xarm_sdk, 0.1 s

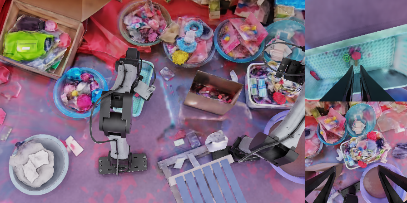R 233 -399 304, 42 -18 -89, -43 -90 -2, 98. L 315 179 34, -2 1 -100, -84 55 2, 17. Camera -104 140 1178, 30 -4 -95, -9 -100 1
right.set_servo_cartesian([233.2, -398.7, 304.4, -178.7, -27.1, -25.9])
right.set_gripper_position(850)
left.set_servo_cartesian([315.0, 179.2, 34.1, 178.9, -0.2, -123.3])
left.set_gripper_position(143)

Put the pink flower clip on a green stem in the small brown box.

right.set_servo_cartesian([233.4, -398.4, 304.7, -178.8, -27.2, -25.8])
left.set_servo_cartesian([311.0, 178.6, 26.1, 178.8, -0.3, -124.1])
left.set_gripper_position(155)
